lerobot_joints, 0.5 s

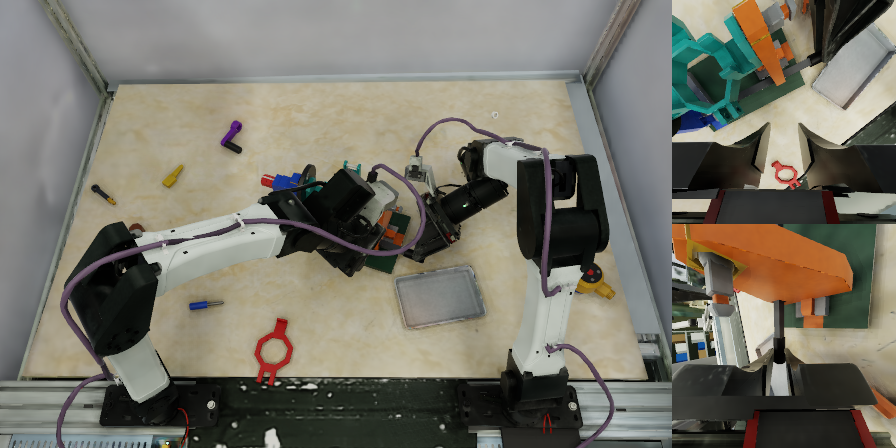R joints 6 119 75 -64 -56 -55, 275 -150 49, -26 81 -52, 66 -24 -71, 18. L joints -53 100 73 -31 -1 -8, 244 -27 97, 33 -42 -85, -72 -69 6, 43. Camera -167 -35 953, 49 4 -87, 1 -100 -4
{"right_j1.pos": 6.5, "right_j2.pos": 118.6, "right_j3.pos": 75.2, "right_j4.pos": -63.7, "right_j5.pos": -55.6, "right_j6.pos": -55.3, "right_grip.pos": 21, "left_j1.pos": -53.5, "left_j2.pos": 100.0, "left_j3.pos": 72.6, "left_j4.pos": -30.8, "left_j5.pos": -1.4, "left_j6.pos": -7.8, "left_grip.pos": 51}

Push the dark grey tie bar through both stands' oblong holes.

{"right_j1.pos": 7.5, "right_j2.pos": 120.4, "right_j3.pos": 79.1, "right_j4.pos": -67.8, "right_j5.pos": -53.4, "right_j6.pos": -56.3, "right_grip.pos": 0, "left_j1.pos": -53.5, "left_j2.pos": 100.0, "left_j3.pos": 72.6, "left_j4.pos": -30.8, "left_j5.pos": -1.4, "left_j6.pos": -7.8, "left_grip.pos": 51}
